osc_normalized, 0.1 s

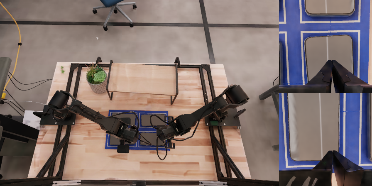R -116 -143 36, 1 26 -97, 100 -3 0, 0. L -136 69 43, -2 -25 -97, -100 4 1, 0. Camera -308 11 1028, 42 -1 -91, 0 -100 1

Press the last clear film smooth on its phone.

[-0.001, 0.001, -0.023, 0.002, -0.006, -0.008, 1.00, 0.000, 0.000, 0.000, 0.000, 0.000, 0.000, 1.00]
